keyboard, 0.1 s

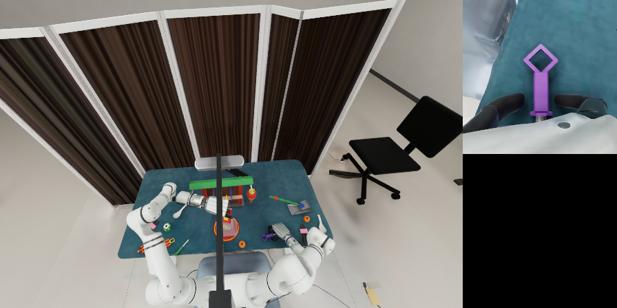R 217 1242 423, -54 83 -13, -30 -4 95, 34, tips 1 101 114, -9 128 137, -14 82 80, -29 82 69, -48 84 66. L -58 869 394, 33 94 -13, 88 -35 -33, 42, tips -4 93 116, 13 128 139, 14 82 76, 29 81 63, 47 85 58. Camera 1255, -3 73 69, 100 4 0

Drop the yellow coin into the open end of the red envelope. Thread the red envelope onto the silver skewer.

R> x5 L> x42
